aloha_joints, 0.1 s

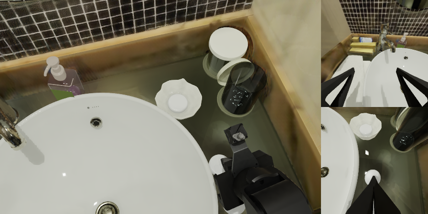R joints -2 4 6 -101 -3 -6 63, 429 -192 35, 64 1 -77, 2 -100 0, 0. L joints -1 -6 2 114 6 1 -43, 442 241 160, 93 2 -36, 2 -100 0, 99. Camera 315 -12 622, 42 -16 -89, -36 -93 0
[-0.022, -0.106, 0.036, 1.984, 0.107, 0.016, -0.756, 0.99, -0.032, 0.073, 0.100, -1.765, -0.051, -0.102, 1.102, 0.00]

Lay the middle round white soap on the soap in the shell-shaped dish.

[-0.022, -0.106, 0.036, 1.984, 0.107, 0.016, -0.756, 0.99, -0.022, 0.071, 0.104, -1.722, -0.053, -0.098, 1.054, 0.00]
